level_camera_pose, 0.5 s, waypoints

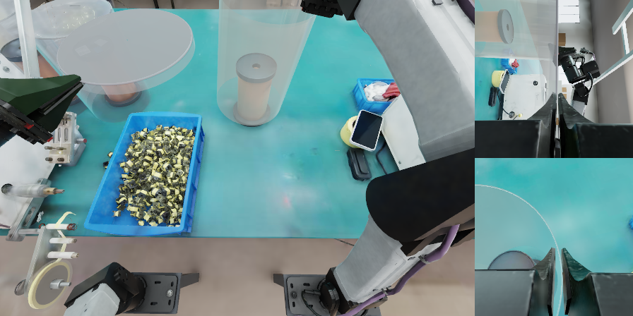R 170 202 495, 20 34 92, 96 9 -25, 7. L -233 180 221, 45 0 89, 0 -100 0, 2. Camera 558, -1 87 49, 100 1 0
R543550374520534592596509475007 L442545305545500589500400500002

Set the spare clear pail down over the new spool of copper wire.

R541566380522539590597499476000 L442545305544500590500400500000
